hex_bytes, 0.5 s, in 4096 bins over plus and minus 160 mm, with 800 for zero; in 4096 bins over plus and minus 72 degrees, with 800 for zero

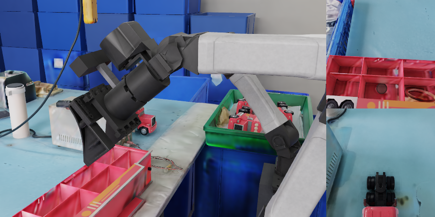R -108 393 1270, -69 69 23, 33 1 95, 73. L -116 280 596, -71 66 25, 33 0 94, 74. Camera 507, 0 31 95, 100 0 0

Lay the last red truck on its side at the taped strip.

7FB7FC8057FF8007FE02C800800800800800800000
